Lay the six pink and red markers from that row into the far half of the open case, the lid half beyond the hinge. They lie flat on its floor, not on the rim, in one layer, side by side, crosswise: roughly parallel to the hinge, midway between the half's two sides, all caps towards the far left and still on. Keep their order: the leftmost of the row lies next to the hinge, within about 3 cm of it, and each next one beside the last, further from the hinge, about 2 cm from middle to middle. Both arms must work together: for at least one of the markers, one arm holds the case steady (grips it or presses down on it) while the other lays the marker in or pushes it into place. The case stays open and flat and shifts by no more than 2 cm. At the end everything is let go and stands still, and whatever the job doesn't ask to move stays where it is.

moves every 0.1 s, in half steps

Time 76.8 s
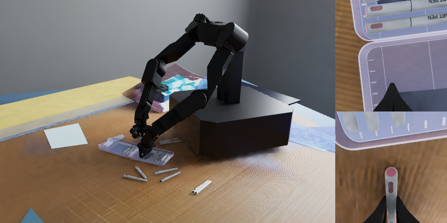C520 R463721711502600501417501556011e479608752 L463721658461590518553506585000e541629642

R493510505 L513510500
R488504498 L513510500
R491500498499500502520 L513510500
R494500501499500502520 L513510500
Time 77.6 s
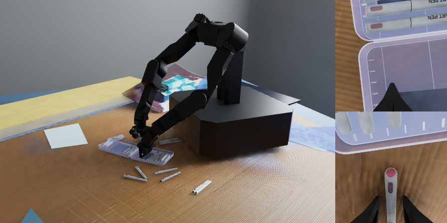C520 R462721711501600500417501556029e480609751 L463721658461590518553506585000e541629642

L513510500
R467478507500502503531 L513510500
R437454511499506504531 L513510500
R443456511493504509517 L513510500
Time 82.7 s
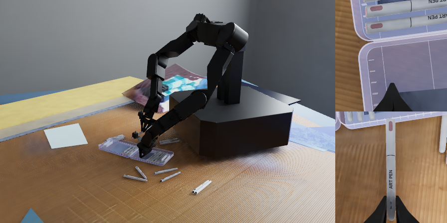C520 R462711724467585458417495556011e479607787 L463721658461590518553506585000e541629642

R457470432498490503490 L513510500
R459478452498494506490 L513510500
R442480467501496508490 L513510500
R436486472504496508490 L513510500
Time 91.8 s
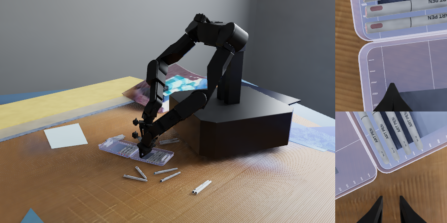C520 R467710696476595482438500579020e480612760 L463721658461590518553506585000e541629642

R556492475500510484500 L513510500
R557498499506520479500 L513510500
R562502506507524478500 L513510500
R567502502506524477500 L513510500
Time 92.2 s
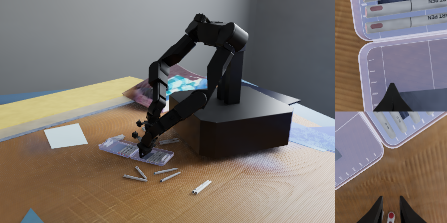C520 R477711699486599492451500587020e483614759 L463721658461590518553506585000e541629642

R561504500506522477500 L513510500
R553508504508522481500 L513510500
R528502500503514490500 L513510500
R525506504502512491500 L513510500
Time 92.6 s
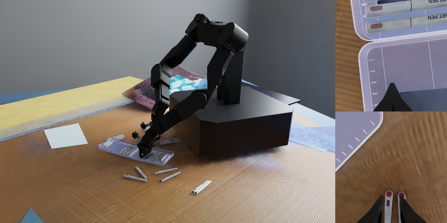C520 R486713701496600498462500592020e486618758 L463721658461590518553506585000e541629642

R517506514505514491500 L513510500
R517508511503510492500 L513510500
R514508501501504496500 L513510500
R513506493 L513510500
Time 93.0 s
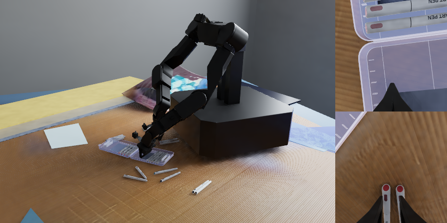C520 R489714703500600501465499594020e487619758 L463721658461590518553506585000e541629642

R513504490 L513510500
R513506490497502498500 L513510500
R506506492 L513510500
R504508498 L513510500
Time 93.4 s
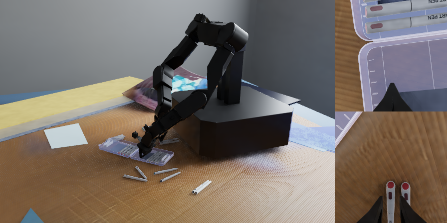C520 R491716702500600501466500594020e488620758 L463721658461590518553506585000e541629642

R506508499500500500500 L513510500
R507506501 L513510500
R502504501 L512510502
L513510500
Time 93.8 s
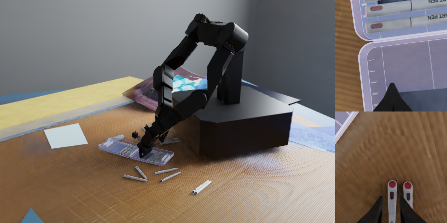C520 R492717702501600500465500594020e489621757 L463721658461590518553506585000e541629642

L513512500
L513510500
L513512500
L513510500
L514512498
L512512497
L513510500
L512510497
L512510497
L513510500
L513510500
R506504502 L513510500
R510506503 L513510500
R518510504498502499500 L513510500
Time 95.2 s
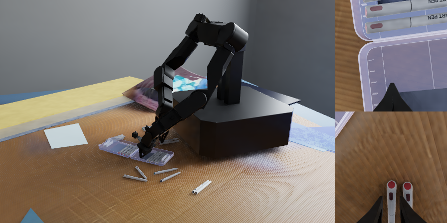C520 R493718702500600500466500594020e490622758 L463721658461590518553506584000e541629642

R517510501 L513510500
R518510504 L513510500
R516510505 L513510500
R518510504 L513510500
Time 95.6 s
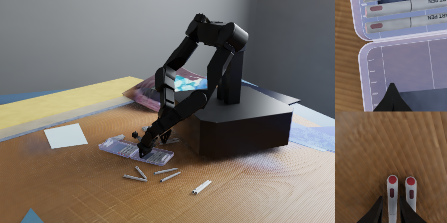C520 R497720703500600500466500594020e492624758 L463721658461590518553506584000e541629642

R516510502 L513510500
R512508504 L513510500
R509508507500500500500 L513510500
R505504507501500498479 L513510500
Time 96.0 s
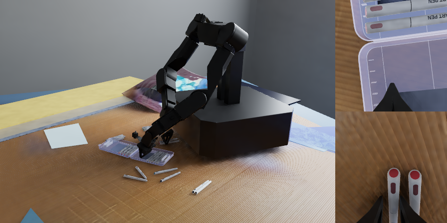C520 R499722704501600500466500594016e493625759 L463721658461590518553506584000e541629642

R499502504502500501479 L513510500
R495500503502500501490 L513510500
R496500502500500500490 L513510500
R496500502500500503490 L513510500
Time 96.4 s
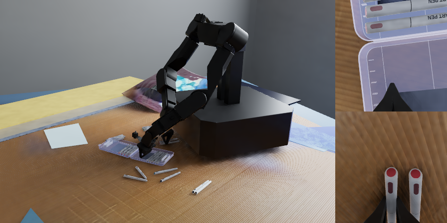C520 R500722704501600500466500594011e493625759 L463721658461590518553506584000e541629642

R472482490499500504490 L513510500
R451464474496498505490 L513510500
R431454491498498506490 L513510500
R423454513501498506490 L513510500
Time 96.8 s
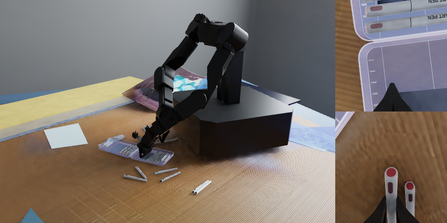C520 R492717702500600499466500594011e489621758 L463721658461590518553506584000e541629642

R457472519 L513510500
R460480525500484503490 L513510500
R460474512500468500490 L512510502
R434470516500464503490 L513510500
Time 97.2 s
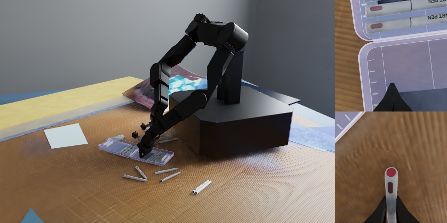C520 R484713705500600500453500588011e483615760 L463721658461590518553506584000e541629642

R415476524501464506490 L513510500
R421490535503466505490 L513510500
R422500540506468505490 L513510500
R424502532505468504490 L513512500
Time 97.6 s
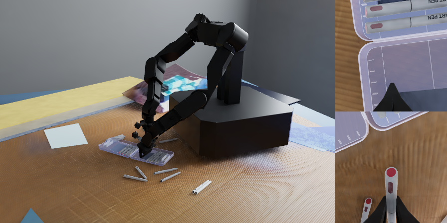C520 R472711708501600499430502571011e477607759 L463721658461590518553506584000e541629642

R423504523503468505490 L513510500
R430512514503472505490 L513510500
R437518506503478505490 L513510500
R470532502503490502490 L513510500
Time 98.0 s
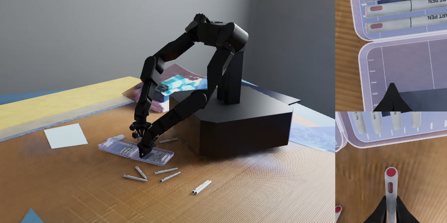C520 R461715709500600499417501556011e477605755 L463721658461590518553506584000e541629642

R496544512503500500490 L513510500
R509542520 L513510500
R511532519 L513510500
R499512504 L513510500
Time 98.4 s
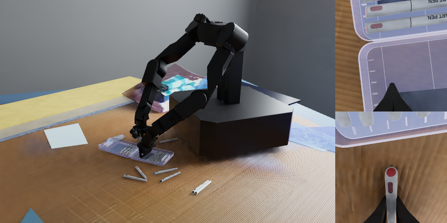C520 R462722712501600500418501557011e480609752 L463721658461590518553506584000e541629642

R494504498 L513510500
R497502500500500500520 L513510500
R499500502502500501520 L513510500
R500500500500500500516 L513510500
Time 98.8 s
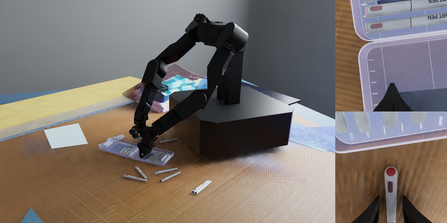C520 R462722711501600500418500557028e480609751 L463721658461590518553506584000e541629642

R504500498 L513512500
L513510500
L513510500
L513510500
R471478505500502503531 L513510500
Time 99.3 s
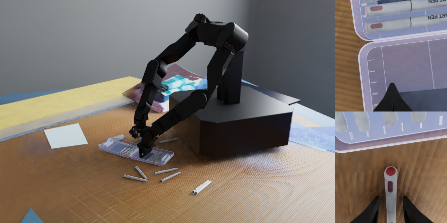C520 R462722712501600500418500557036e480609752 L463721658461590518553506584000e541629642

R439456510499504504531 L513510500
R445456508494504508517 L513510500
R466470517490504510500 L513510500
R526498528485500506500 L513510500
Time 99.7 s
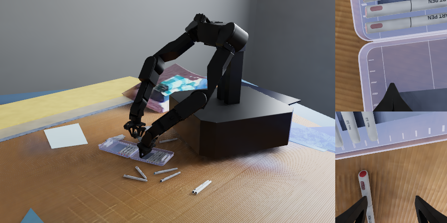C520 R452716714493600496419496559059e476605757 L463721658461590518553506584000e542629642

R564512533481498505500 L513510500
R571510539475498506500 L513510500
R559502539471498510500 L513510500
R544490535470498515500 L513510500
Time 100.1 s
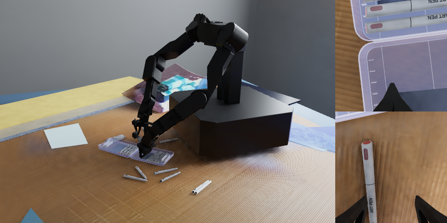C520 R460717722481596479419497558059e477607774 L463721658461590518553506584000e542629642

R538488533472500516500 L513510500
R542494531474500513500 L513510500
R539498531477500510500 L513510500
R534498509479498507500 L513510500
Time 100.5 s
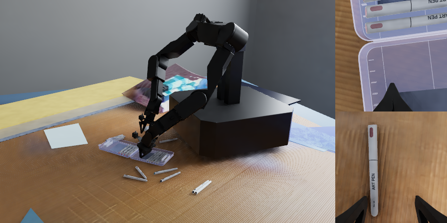C520 R466717728471588462419498558059e480609786 L463721658461590518553506584000e542629642

R529496490482498506500 L513510500
R522498472486498504500 L513510500
R519504469492498501500 L513510500
R510504472492498501500 L513510500
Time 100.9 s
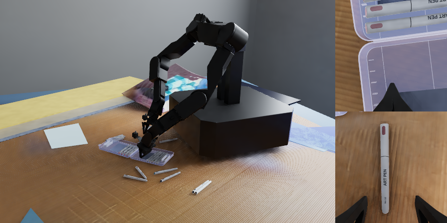C520 R470717725469584455418500557059e482612787 L463721658461590518553506584000e542629642

R503502474494498501500 L513510500
R491506493499500502500 L513510500
R487508497498502503500 L513510500
R494510501500502503487 L513510500
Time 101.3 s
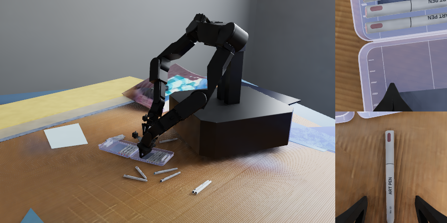C520 R469718723468583454418500557056e483613785 L463721658461590518553506584000e542629642

R503512502502500501487 L513510500
R506510502500498500493 L513510500
R502508504 L513510500
R498504503 L513510500
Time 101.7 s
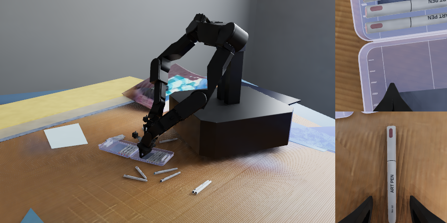C520 R470720724469583454417500556046e484614785 L463721658461590518553506584000e542629642

L513510500
L513510500
L513510500
L513510500
L513510500
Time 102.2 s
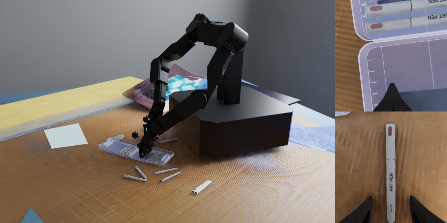C520 R470720724469583454417500556046e484614785 L463721658461590518553506585000e542629642

L513510500
L513510500
L513510500
L513510500
L513510500
L513510500
R503504505504500498484 L513510500
R507508511507502495484 L513510500
R505506507505500497463 L513510500
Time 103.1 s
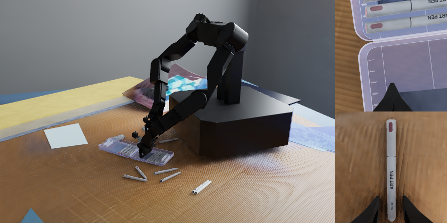C520 R471721725470584455417500556021e484614785 L463721658461590518553506585000e542629642

R503502502501500498471 L513510500
R500500500500500500486 L513510500
R500500503500500500490 L513510500
R500500503500502500490 L513510500
R499500504501502498490 L513510500
R484476513502502501490 L513510500
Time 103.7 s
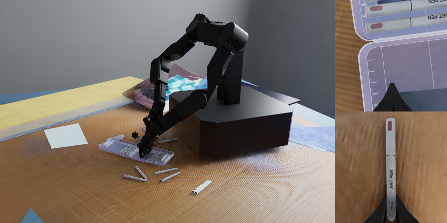C520 R471721725470585456417500556011e483613785 L463721658461590518553506585000e542629642

R463452521502502507490 L513510500
R458440508499500507490 L512510502
R457444494499496507490 L513510500
R468458460501492506490 L513510500
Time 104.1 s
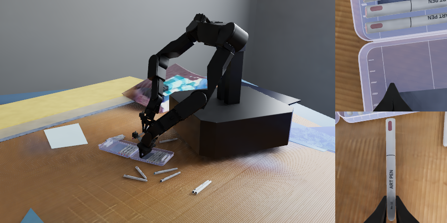C520 R463713727466584459418495557011e480608788 L463721658461590518553506585000e542629642

R466464443501490506490 L513510500
R469470440498490506490 L513510500
R451474449500492510490 L513510500
R432480469504494511490 L513510500
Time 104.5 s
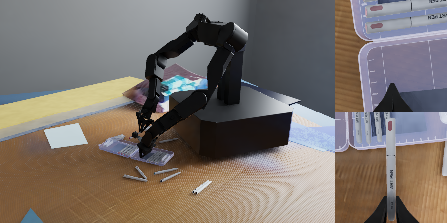C520 R457709717466583457415493552011e477606782 L463721658461590518553506585000e542629642

R429482480507496511490 L513510500
R423482475506496512490 L513510500
R428486468504494511490 L513510500
R427488470507496511490 L513510500
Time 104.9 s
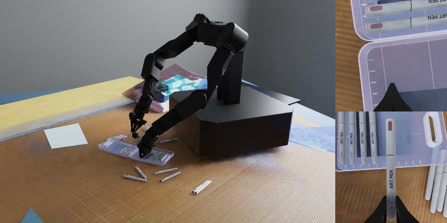C520 R446707711464583458414487549011e475604774 L463721658461590518553506585000e542629642

R422486469506496512490 L513510500
R418488468507496513490 L513510500
R425492476507496513490 L513510500
R433492478506496512490 L513510500
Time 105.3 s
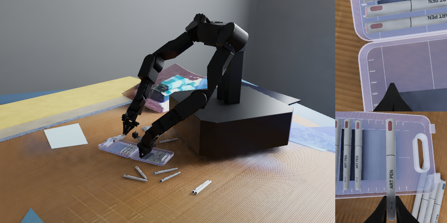C520 R435706704461582459413481545011e475603763 L463721658461590518553506585000e542629642

R440496486505498509490 L513510500
R454494494504500508490 L513510500
R474504500503502505490 L513510500
R495516503504500501490 L513510500
